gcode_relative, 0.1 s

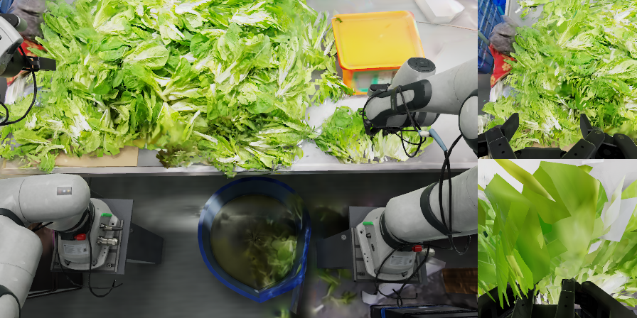R 316 -467 37, -19 -1 -98, 4 -100 0, 31. L 344 527 379, 45 -1 -89, -2 -100 1, 89. Camera -152 -13 1193, 31 1 -95, 3 -100 0

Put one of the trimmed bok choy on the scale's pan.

T1 G91 G1 X-0.1 Y-0.1 Z8.5 A0.0 B0.0 C0.0 S30.1
